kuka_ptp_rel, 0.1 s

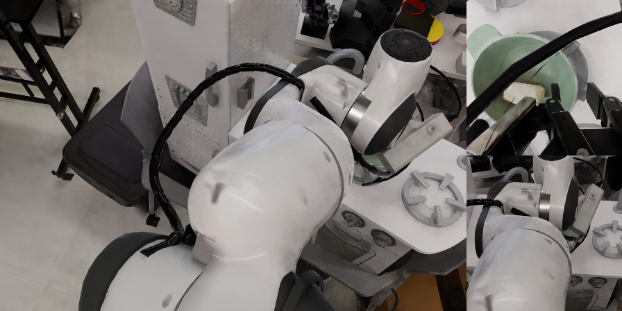R joints 0 36 -34 -93 19 130 -73, 623 -358 351, 8 -12 -99, -54 83 -14, 34. Camera 199 -70 1064, 51 -1 -86, -2 -100 0

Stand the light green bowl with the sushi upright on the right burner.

PTP_REL {A1 -0.13, A2 0.21, A3 0.11, A4 -0.03, A5 0.13, A6 0.23, A7 -0.11}
